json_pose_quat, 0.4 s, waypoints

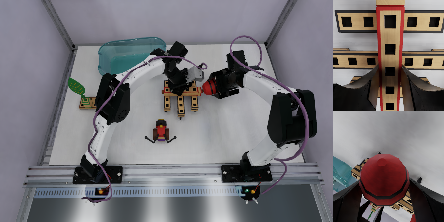R 377 -196 100, 46 16 -87, -83 -28 -49, 68. L 366 -45 88, 1 -51 -86, -100 -1 -1, 31. Camera -165 17 872, 48 0 -88, -1 -100 -1
{"right": {"position": [0.377, -0.196, 0.100], "rotation": [0.206, -0.786, 0.565, -0.144], "gripper": 0.068}, "left": {"position": [0.366, -0.045, 0.088], "rotation": [0.181, 0.684, -0.681, 0.189], "gripper": 0.031}}

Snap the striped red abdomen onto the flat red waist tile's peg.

{"right": {"position": [0.347, -0.188, 0.078], "rotation": [0.190, -0.795, 0.569, -0.091], "gripper": 0.055}, "left": {"position": [0.384, -0.062, 0.105], "rotation": [0.177, 0.665, -0.684, 0.243], "gripper": 0.017}}
